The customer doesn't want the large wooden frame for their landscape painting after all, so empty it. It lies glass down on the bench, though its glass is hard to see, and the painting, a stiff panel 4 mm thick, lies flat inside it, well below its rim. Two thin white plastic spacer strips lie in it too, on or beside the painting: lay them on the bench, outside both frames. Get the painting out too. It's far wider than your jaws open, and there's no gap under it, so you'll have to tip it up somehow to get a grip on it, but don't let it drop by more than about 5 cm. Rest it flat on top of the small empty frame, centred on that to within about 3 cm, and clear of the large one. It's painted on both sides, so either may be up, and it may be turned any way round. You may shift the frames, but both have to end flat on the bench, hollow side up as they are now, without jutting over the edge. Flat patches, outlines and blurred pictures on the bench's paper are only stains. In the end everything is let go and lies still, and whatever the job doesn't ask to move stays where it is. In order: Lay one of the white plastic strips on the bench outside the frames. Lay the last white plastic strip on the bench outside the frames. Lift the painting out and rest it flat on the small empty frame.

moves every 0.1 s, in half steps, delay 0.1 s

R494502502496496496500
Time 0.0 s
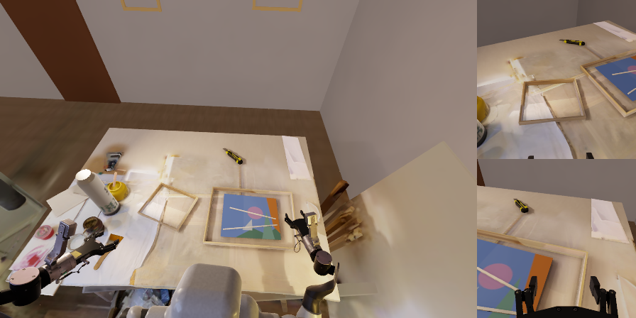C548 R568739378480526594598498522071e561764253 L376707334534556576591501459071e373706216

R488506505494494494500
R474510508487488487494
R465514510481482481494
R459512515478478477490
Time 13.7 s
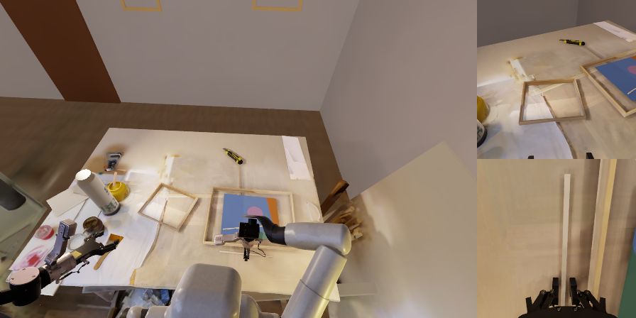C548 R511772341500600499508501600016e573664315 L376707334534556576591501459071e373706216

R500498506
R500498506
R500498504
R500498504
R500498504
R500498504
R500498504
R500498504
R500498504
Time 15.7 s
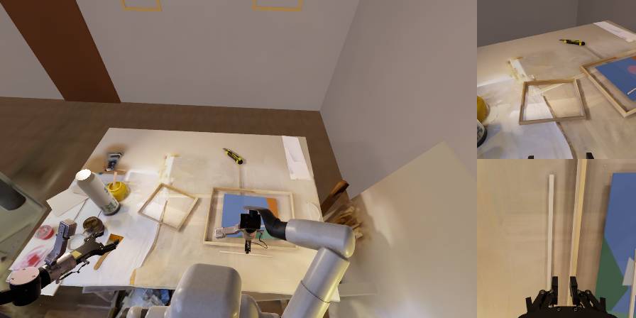C548 R513761349499600500503500600016e571657312 L376707334534556576591501459071e373706216

R511490551502496500500
R510498561500490500500
R512502565500492500500e498530524
R511504551500494500500e506538524
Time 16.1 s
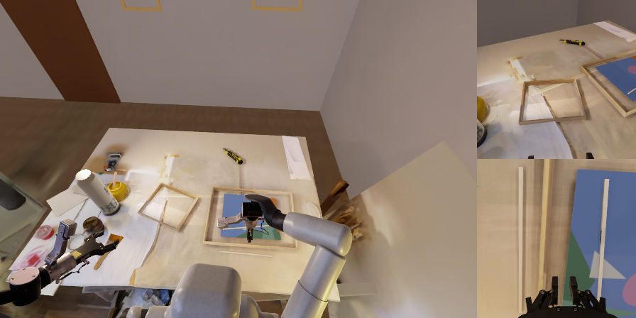C548 R515759361501600501497499600016e568657313 L376707334534556576591501459071e373706216

R502506538498496502500
R502504532
R504504526500496500500
R505504522e505522512
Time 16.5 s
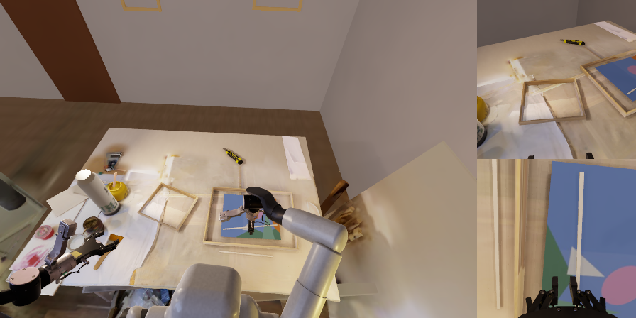C548 R516760368500600501494499600016e568661316 L376707334534556576591501459071e373706216

R503504516e507524510
R499504510498500502500
R501502510
R501502512498498500500
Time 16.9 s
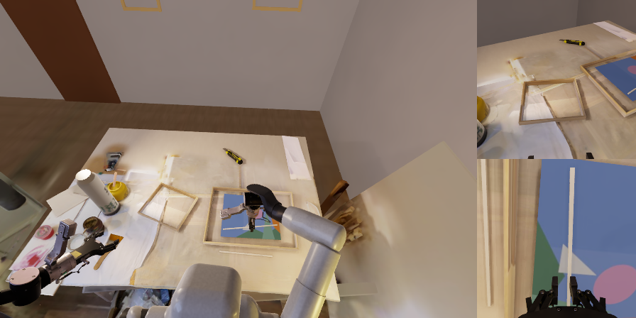C548 R517760371500600501493499600016e568663318 L376707334534556576591501459071e373706216

R501502512
R503502512500498500500
R500504506e504510504
Re506510502
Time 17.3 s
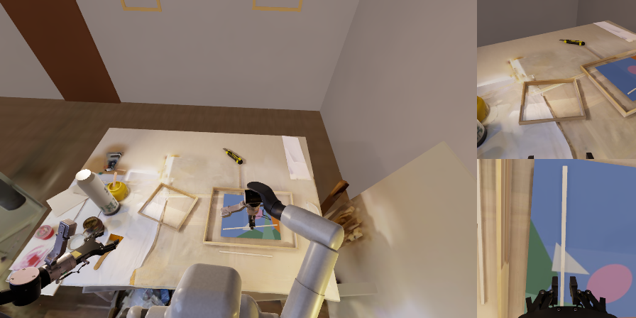C548 R517760373500600501491499600016e567664318 L376707334534556576591501459071e373706216

R498502498
hold
hold
R500518500
R500530500
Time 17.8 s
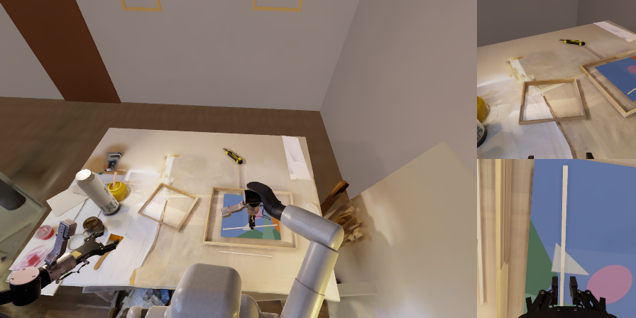C548 R517761373500600500491500600016e567665319 L376707334534556576591501459071e373706216

R500528500
R502524500
R502522500
R500522498
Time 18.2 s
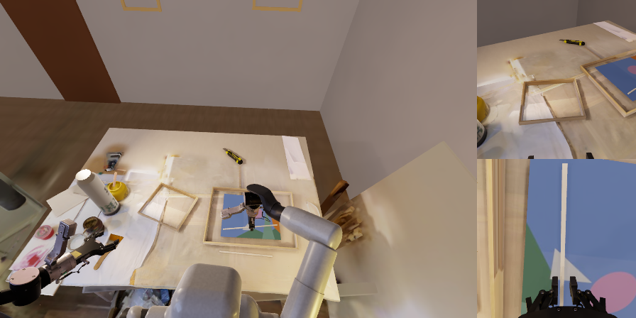C548 R517766373500600500491500600016e567668320 L376707334534556576591501459071e373706216

R500520500
R500518500e506520506
R500512500e508516503
R498510496
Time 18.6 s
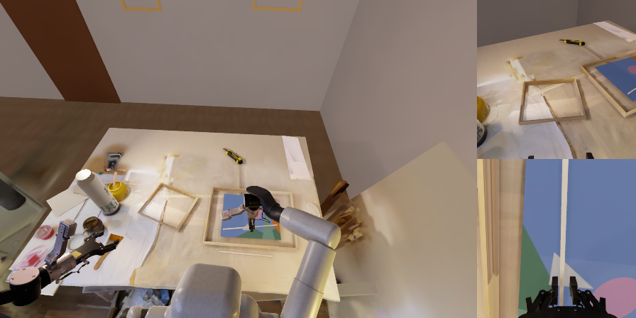C548 R517769374500600500491500600016e568670321 L376707334534556576591501459071e373706216

R500512498
R500512500
R500508500500500500484
R500508500500498500484
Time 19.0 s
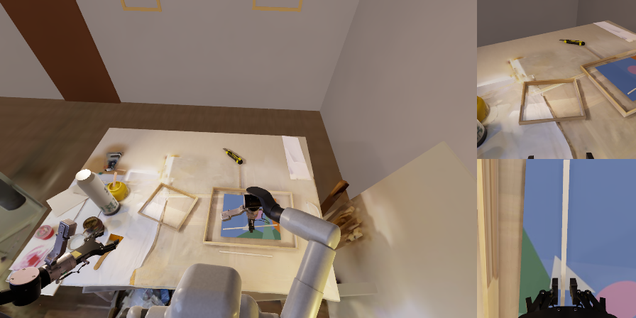C548 R517770374500600500491500600008e568671321 L376707334534556576591501459071e373706216

R500504498498498500491
R500504498
R500504498
R500504498
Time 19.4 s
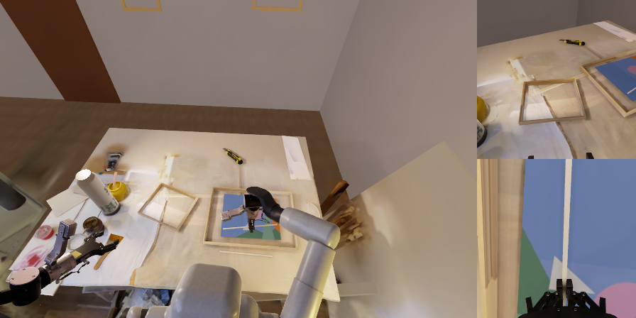C548 R517770374500600500491500600004e568671321 L376707334534556576591501459071e373706216

R500504498
R500504498
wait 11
R501484492
R503466488
R512450465502498500496
R520446443502496502496
R522464430502494502496
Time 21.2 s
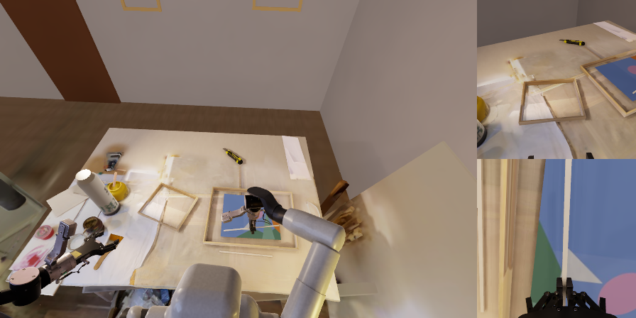C548 R519763366500600499488501599004e572667317 L376707334534556576591501459071e373706216

R524482432502492500496
R524494430500492500496
R515494459e536504474
R515496459502494502496e536508472
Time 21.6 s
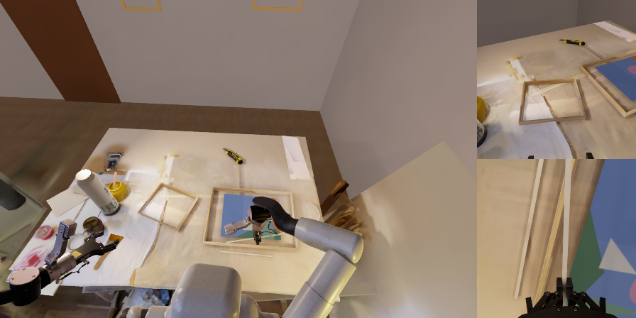C548 R524761354500600499484501599004e581664309 L376707334534556576591501459071e373706216

R516496441502492502496
R521496428500492500496
R513494457
R513498457502496500496
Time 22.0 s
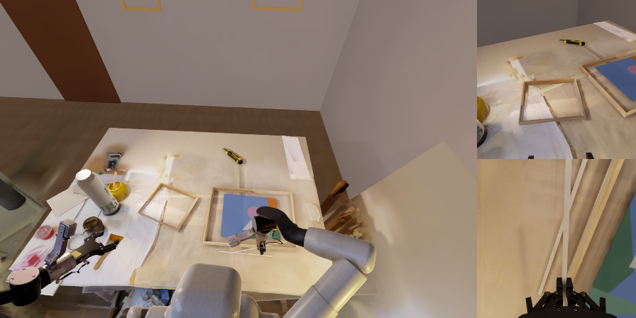C548 R527761343500600499479501598004e589666302 L376707334534556576591501459071e373706216

R518502445502494500496e542518461
R520504439500492502496e543524457
R508500463
R505512478
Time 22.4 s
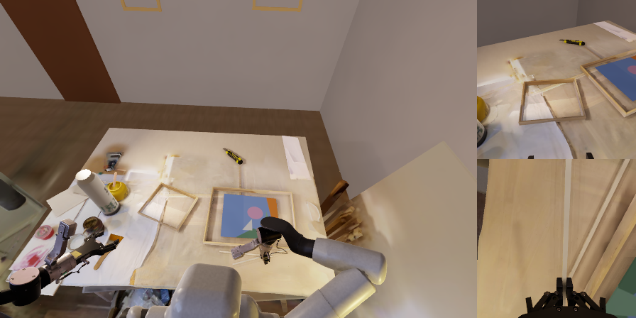C548 R530762333499600499474501597004e594668297 L376707334534556576591501459071e373706216

R505524484
R507528482
R505522486500498500496
R503518488e512526497
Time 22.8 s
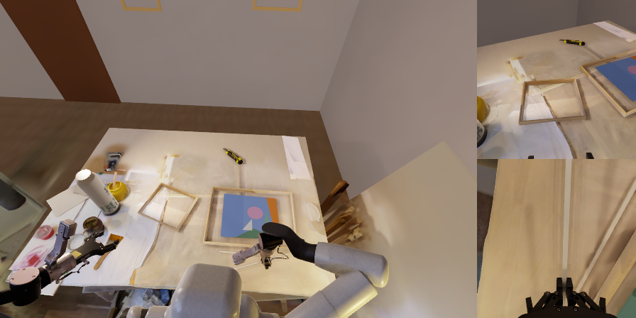C548 R531767330500600500474500596004e596671296 L376707334534556576591501459071e373706216

R501514492e512528499
R498514494
R500512498
R500512500
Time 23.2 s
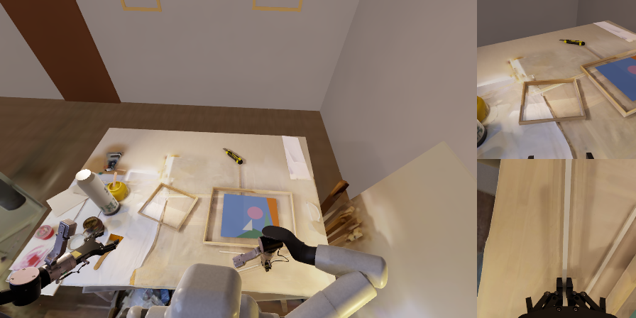C548 R531770329500600500473500596004e597674296 L376707334534556576591501459071e373706216

R500512498
R502508498
R502504498500500500514
R500500500502502500513e504512498
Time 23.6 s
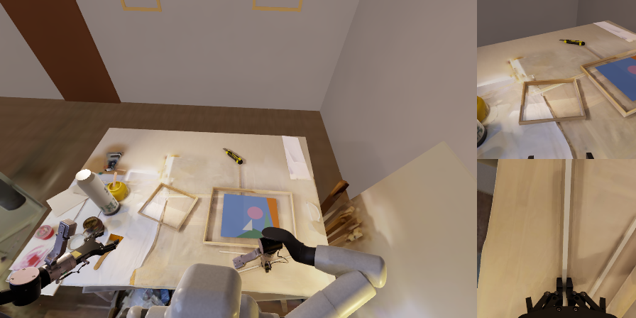C548 R532772328500600499473500596006e597675296 L376707334534556576591501459071e373706216

R498498502502502500510e504512498
hold
hold
hold
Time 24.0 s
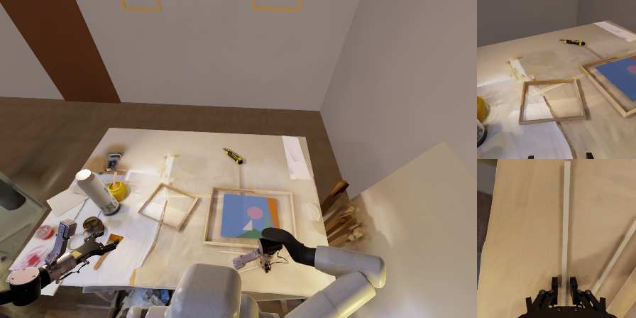C548 R531772328500600500474500596016e598676296 L376707334534556576591501459071e373706216

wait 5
R500488502500498500500
R500476502500496500500
R495456512500486500500
R493440518500478500500
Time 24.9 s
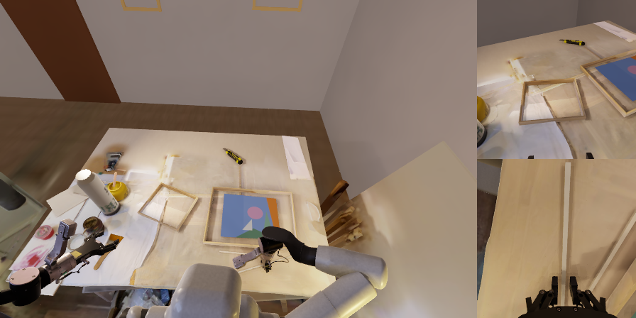C548 R531767328500600498470501595016e597674296 L376707334534556576591501459071e373706216

R490448531504470500507
R488464533504466502507
R488486531502464500511
R488498531502462500508e473474522
